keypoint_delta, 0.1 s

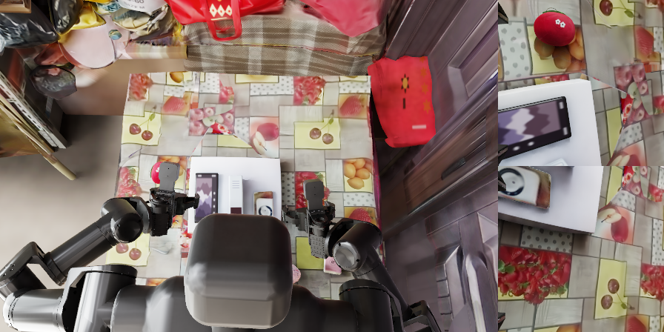R 170 1223 290, -6 82 57, 99 0 11, 107. L -208 1246 335, 10 85 52, 99 -1 -17, 107. Camera 1380, 0 95 32, 100 0 0

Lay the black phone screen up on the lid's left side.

R500500500504499501495500500 L485494494505500500497498506
